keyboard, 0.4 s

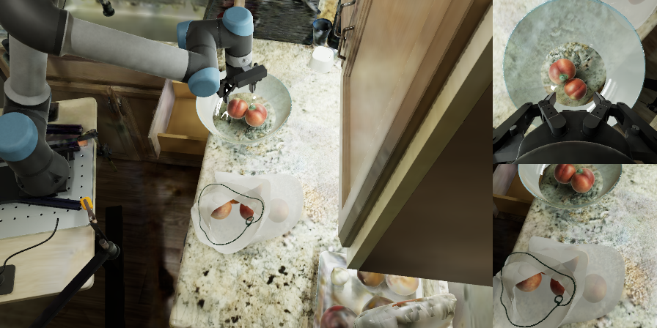R -22 1011 872, -1 100 0, -87 -1 -50, 80. Camera 1121, 0 85 52, 100 0 0

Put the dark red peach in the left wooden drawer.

> a4 f46 w3 x1
